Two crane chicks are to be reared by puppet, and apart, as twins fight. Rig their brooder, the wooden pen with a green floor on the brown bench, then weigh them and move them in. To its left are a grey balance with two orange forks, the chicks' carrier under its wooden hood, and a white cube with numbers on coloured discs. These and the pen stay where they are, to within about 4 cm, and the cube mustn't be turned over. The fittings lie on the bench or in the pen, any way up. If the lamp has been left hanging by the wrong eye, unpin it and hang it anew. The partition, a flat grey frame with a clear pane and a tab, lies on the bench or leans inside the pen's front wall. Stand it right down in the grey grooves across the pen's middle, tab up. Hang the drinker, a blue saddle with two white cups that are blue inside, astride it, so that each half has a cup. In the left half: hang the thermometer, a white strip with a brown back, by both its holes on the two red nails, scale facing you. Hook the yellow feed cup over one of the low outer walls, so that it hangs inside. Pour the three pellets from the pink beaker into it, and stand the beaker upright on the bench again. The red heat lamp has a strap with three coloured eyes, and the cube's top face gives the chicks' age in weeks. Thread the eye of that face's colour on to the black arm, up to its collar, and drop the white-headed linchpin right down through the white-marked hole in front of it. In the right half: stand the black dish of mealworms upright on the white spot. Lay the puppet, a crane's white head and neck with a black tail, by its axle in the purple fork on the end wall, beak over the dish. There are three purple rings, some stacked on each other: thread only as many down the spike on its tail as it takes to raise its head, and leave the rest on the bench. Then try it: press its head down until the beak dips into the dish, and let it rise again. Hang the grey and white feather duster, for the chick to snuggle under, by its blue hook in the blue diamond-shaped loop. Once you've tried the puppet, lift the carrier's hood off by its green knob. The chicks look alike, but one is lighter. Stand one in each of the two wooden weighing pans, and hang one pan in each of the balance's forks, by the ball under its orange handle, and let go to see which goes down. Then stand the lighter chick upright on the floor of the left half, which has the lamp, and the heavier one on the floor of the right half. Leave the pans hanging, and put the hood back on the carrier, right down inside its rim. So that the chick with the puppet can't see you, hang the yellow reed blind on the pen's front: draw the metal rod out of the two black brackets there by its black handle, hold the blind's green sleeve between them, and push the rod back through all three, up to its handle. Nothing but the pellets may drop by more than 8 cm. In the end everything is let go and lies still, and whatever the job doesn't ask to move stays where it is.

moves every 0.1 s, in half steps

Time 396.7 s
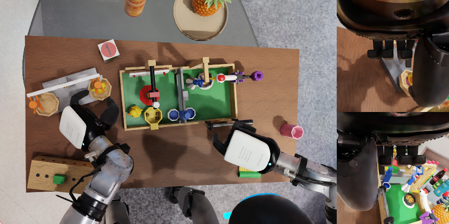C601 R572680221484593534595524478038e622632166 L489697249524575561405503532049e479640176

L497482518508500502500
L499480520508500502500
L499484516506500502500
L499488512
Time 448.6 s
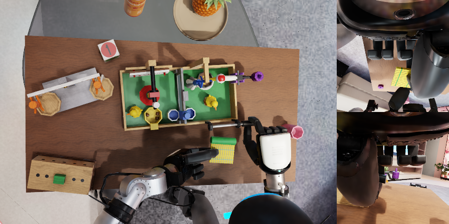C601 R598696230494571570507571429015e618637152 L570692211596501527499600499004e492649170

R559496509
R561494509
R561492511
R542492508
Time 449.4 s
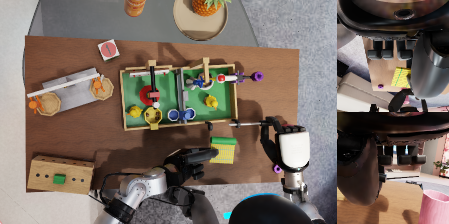C601 R612698230495572569506569428014e620635155 L570692211596501527499600499004e492649170

R527486513 L506502506
R525486511 L508504510
R527486513 L510506509
R529484513 L510508507498498500500
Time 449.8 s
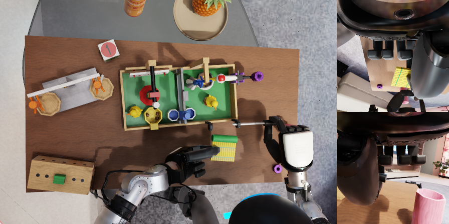C601 R615698230495572569506569428013e620635156 L572693213596501527499600499004e493650171

R529484513 L512508507e518506503
R529484513506502500492 L512508509
R521484513506502500492 L504506510
R515484511 L498506506
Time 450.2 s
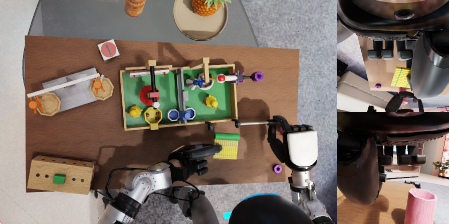C601 R617698230495572569506569428013e621635157 L573694214596501528499600498004e495651172

R508486510
R508486510
R508486510
R508486510
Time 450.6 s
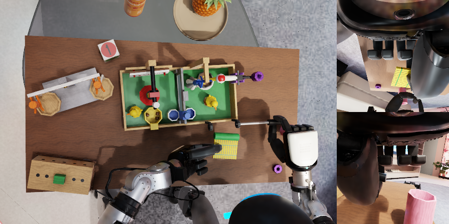C601 R618697231495572569507570428013e621635157 L573694214596501528499600498004e495651172

R508488510
R506490508
R504492506
R502494504
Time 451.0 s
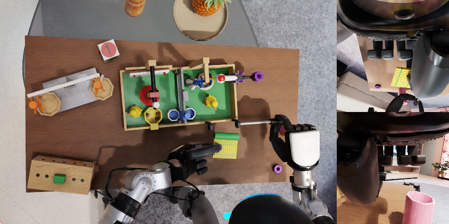C601 R618696231495571570506571429012e621635158 L573694214596501528499600499004e495651172

R502496502
hold
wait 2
R498502500 L500502506
R498504500 L499506512498500502500
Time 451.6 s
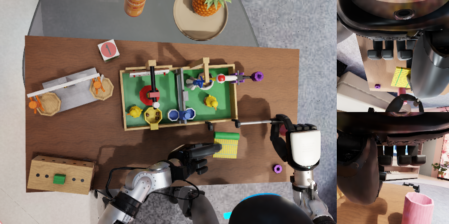C601 R619696232495570571506571430012e621635158 L573694215596501528499600499004e496651173

R498504500 L499506512
R496508496 L497506510
R496510494 L497504512
R496510494 L497502510
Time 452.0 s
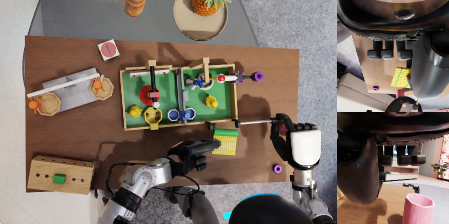C601 R619695232496570571505572430012e621635158 L573695217596503528498600499004e496651175

R496510494 L492502506
R496510494498500500494 L490500504
R496510494 L492498504
R496510494 L494500502
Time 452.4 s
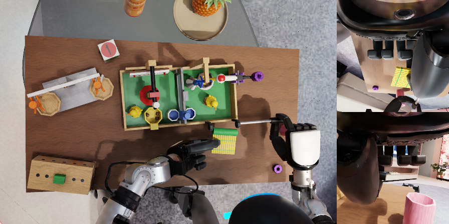C601 R618696232496570572505572430012e620636158 L573695217596502528498600498004e496651175

R496508494 L496498502
R498506496 L496500502
R500504496
R500502496
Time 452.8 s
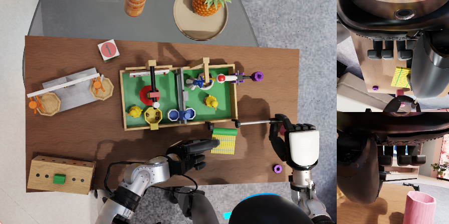C601 R618696232496570571505571430012e620636158 L572695218596502528498600498004e496650175

R500502498
hold
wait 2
R500502500 L500500504500496502500
R500502502 L500500508500492502500
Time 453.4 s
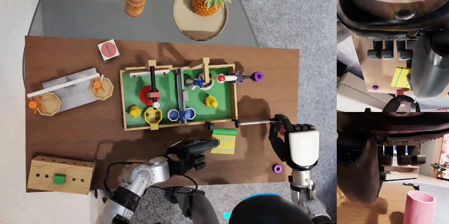C601 R618697232496570571505571430012e620636158 L572695218596502529498600497004e496651175

R500504502 L501500512502490502500
R500506500 L501500514502488502500
R500506500 L501502516502486502500
R498504500 L501502516502484504500
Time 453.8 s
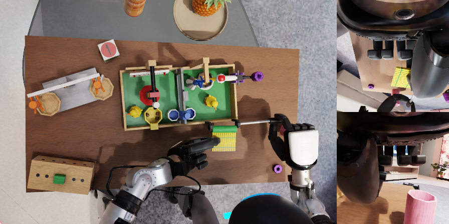C601 R618697232496570571505571430012e620636158 L572695219594502535499600497004e497651173

R500504498 L501504516502484504500
R500502500 L501504516502484504500
R500502500 L501504510502490504500
L498502506502496504500
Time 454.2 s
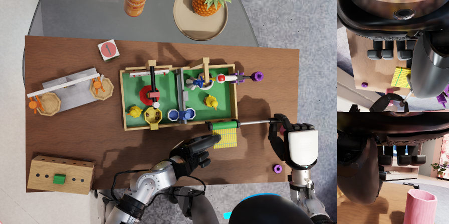C601 R618697232496570571505571430012e620637158 L573695221591503542498600497004e499652170

hold
hold
hold
R490502499
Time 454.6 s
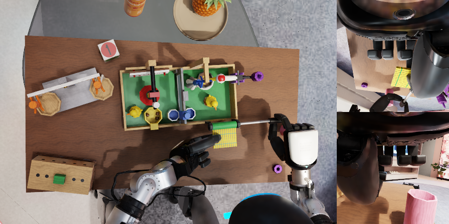C601 R618697232496570571505571430012e620637158 L573695221591503542498600497004e499652170

R478502497
R464500498
R456498498
R452496500
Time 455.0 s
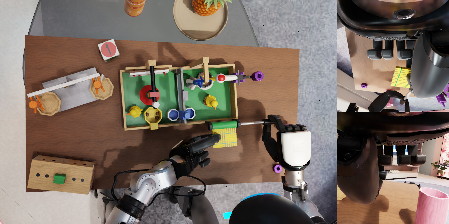C601 R612698231496571570505570429011e619637156 L573695221591503542497600498004e499652170

R450494501
R450494501
R448494499
R450496499
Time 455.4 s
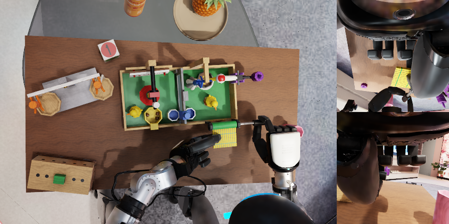C601 R605698231497571571504571429011e618638153 L573695221591503542497600498004e499652170

R454496498
R466496498
R466494498
R462494498
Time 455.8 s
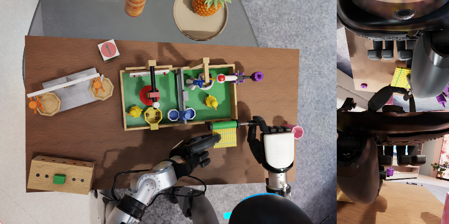C601 R601698230498571571505571429011e617639152 L573695222591503542497600498004e499652170

R470496500
R472496499
R470496498
R470496498
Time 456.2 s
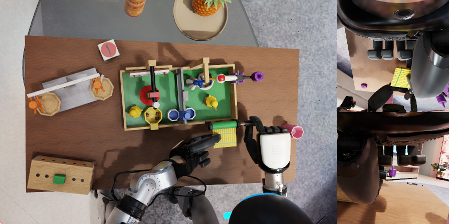C601 R599698230498571571505571430010e616640152 L573695222591504542497600498004e499652170

R468494498
R468494498
R470494498
R474494497
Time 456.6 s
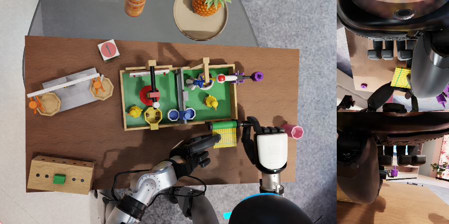C601 R597698230499571571505571429010e616641151 L573695222591504542497600498004e499652170

R476494499500496504496
R476496499500496506496
R478494499500496506496
R478494499502496504496
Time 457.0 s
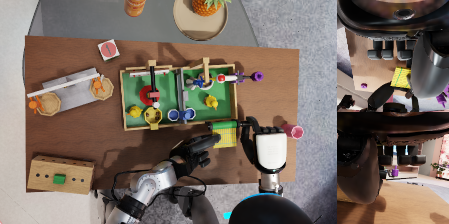C601 R596698230498571570504570429010e615641151 L573695221591504542497600498004e499652170

R482494499
R486494499
R492496500
R496496500
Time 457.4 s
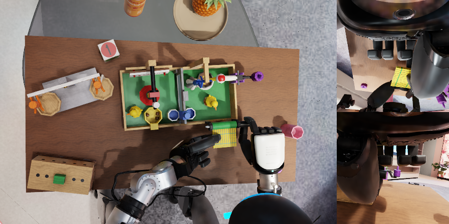C601 R594698230497571571505571429010e615641151 L573695221591504542497600498004e499652170

R496496500
R496498500
R496498500
R496498500
R496498500
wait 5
R498498500500498502537 L500500500500500500528
R498498500500498502537 L500500500500500500528
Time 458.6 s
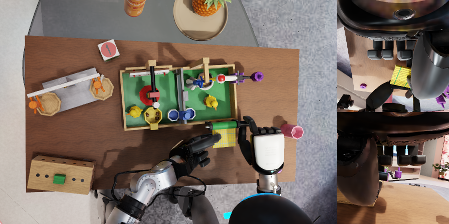C601 R592697230494570572505572431024e615641151 L572696222590504543497600498014e499652170

R502502500498500500521 L502500498500500498515
R520508501496506494507 L506498494500502498505
R518508501496506496505 L506498494
R512504501 L506498496
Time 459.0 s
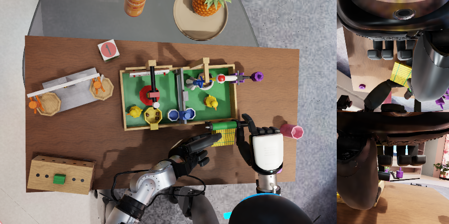C601 R593698230495570571505571430034e615641151 L572696222590504544497600498020e499652170

R508502502 L506496496
R506502500 L504496496
L504498498
R503486488 L491492484
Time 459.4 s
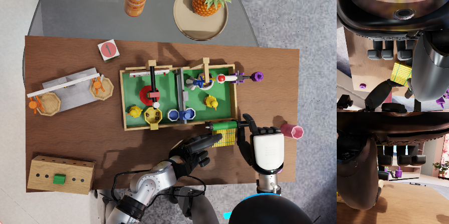C601 R593698230496571571504571429034e615640150 L572696221590503543497600498020e498652169

R507470474 L477486471
R506456470 L470478463
R505450472 L466476466
R523452485504502494500 L455470474
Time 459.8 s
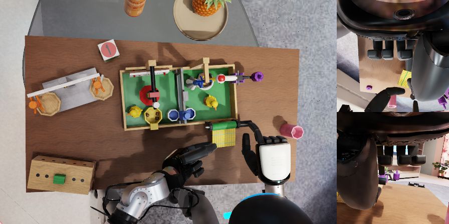C601 R596692223497572569505569428034e618633147 L567693214590504543497600498020e493650163

R542454498503504486500 L443464481
R560454505503508480500 L439464487
R568456503503510478500 L443464489
R554464505503508482500 L458472494
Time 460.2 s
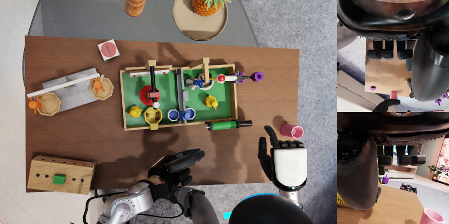C601 R605685222508572569511568428034e621625146 L556689211590504543497600498020e486645158

R552464505503508484500 L460476494
R554466503501508484500 L460476494e483482479
R554468501501508482500 L458480494e485482479
R542472506501506486500 L466484498
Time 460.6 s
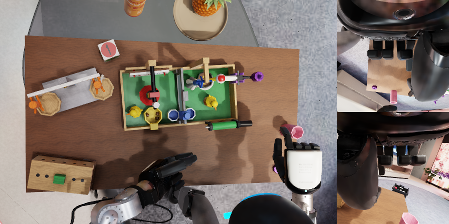C601 R614680221517571568515566427034e622619146 L550685209590503543497600498020e482641154

R534478504501506488500 L470486498
R530482502501504490500 L472486497
R528484501502504492500 L474488497
R526488499502504492500 L476490499
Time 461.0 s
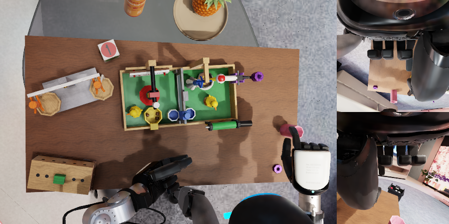C601 R618678222522570568517566426034e622616145 L547683208590503543498600499020e480639153

R522490499500504494500 L478492499
R522490499500504494500 L478492499e499496490
R524490497500504494500 L480492499e503496488
R524490497500504494500 L478494499
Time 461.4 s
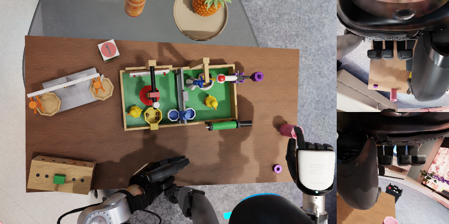C601 R621676222525570567519565426034e622614145 L544682208590502543498600499020e480638152

R518494497 L482498499
R512496499 L488498501
R510498498 L490500501
R510500496 L490500502
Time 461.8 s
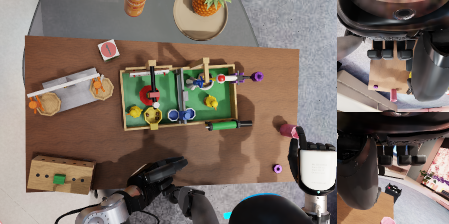C601 R622675222526570567519564426034e622613145 L543681208591502542498600499021e480638151

R510500498 L490500502
R508500496 L490502501
R508500498 L492502500
R506500498 L496502502
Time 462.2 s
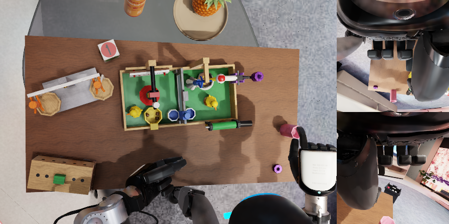C601 R622675222526569567518564426034e622613145 L543681208590502543498600499021e479638151

R504500498
hold
hold
hold
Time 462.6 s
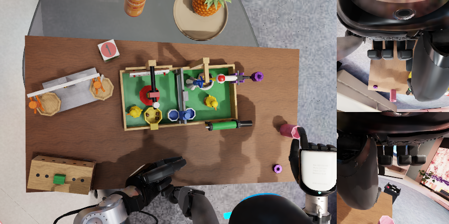C601 R623675221527570567518564426034e622613145 L542681208590502543498600498021e479637151

hold
hold
hold
hold
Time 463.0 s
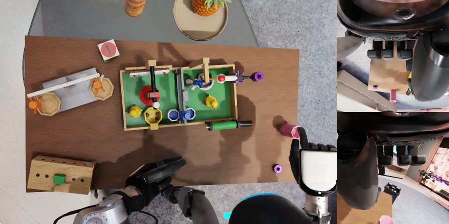C601 R623675221527570567518564426034e622613145 L542682208590503543498600498021e479637151

hold
hold
hold
hold
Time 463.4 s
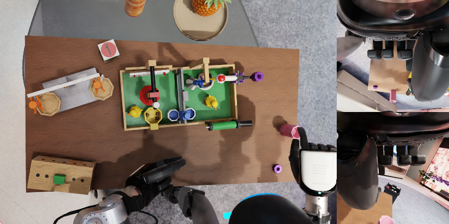C601 R623675221527570567518564426034e622613145 L542682208590503543498600498021e479637151

hold
hold
hold
hold
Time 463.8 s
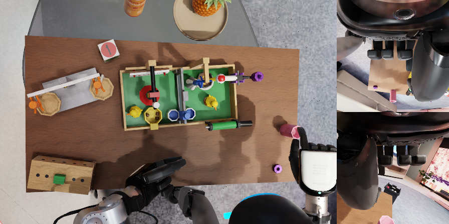C601 R623675221527570567518564426034e622613145 L542682208590503543498600498021e479637151

done
